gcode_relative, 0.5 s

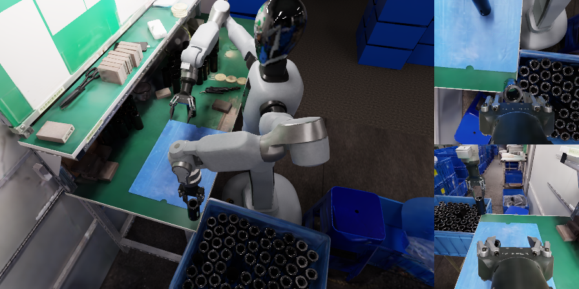R 384 43 237, 25 78 -57, 95 -30 0, 75. L 325 408 149, 0 0 -100, -96 26 0, 46. Camera 257 899 1093, -3 -64 -77, -100 5 0

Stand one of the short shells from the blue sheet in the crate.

T1 G91 G1 X1.1 Y108.7 Z-3.7 A0.0 B0.0 C0.0 S76.0
T2 G91 G1 X-95.3 Y94.0 Z-4.0 A0.0 B0.0 C0.0 S30.4
